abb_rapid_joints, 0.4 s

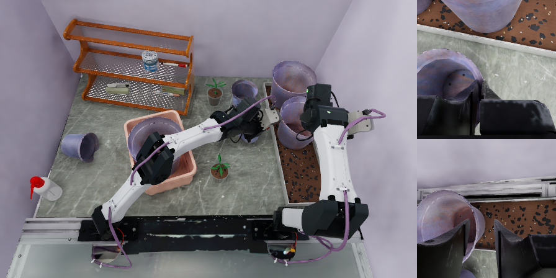R joints -6 74 79 -69 52 77, 256 -445 263, 19 -81 -56, -96 -2 -28, 34. L joints -57 140 126 -23 11 17, 344 -244 118, 28 -77 -57, -96 -26 -12, 6. Camera -179 -3 950, 51 -4 -86, -1 -100 4
T_ROB_R: MoveAbsJ [-6.0,74.0,79.5,-69.1,51.8,77.2], vmax, fine, tool0;
T_ROB_R: g_MoveTo 33.8;
T_ROB_L: MoveAbsJ [-56.8,139.7,126.2,-22.8,11.4,16.9], vmax, fine, tool0;
T_ROB_L: g_MoveTo 5.9;

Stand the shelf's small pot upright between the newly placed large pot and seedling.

T_ROB_R: g_MoveTo 33.7;
T_ROB_L: MoveAbsJ [-56.3,139.3,124.5,-22.9,12.0,16.8], vmax, fine, tool0;
T_ROB_L: g_MoveTo 0.0;
